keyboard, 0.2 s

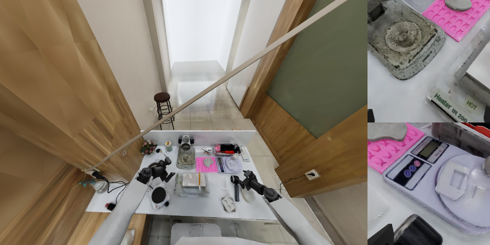R 401 863 279, -37 56 74, 83 -17 54, 82. L -128 747 291, 55 71 44, 63 0 -78, 89. Base. Camera 978, -3 70 71, 100 4 0

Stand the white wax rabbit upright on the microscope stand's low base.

R> d12 f3 w11 i1 e9 j3 x3
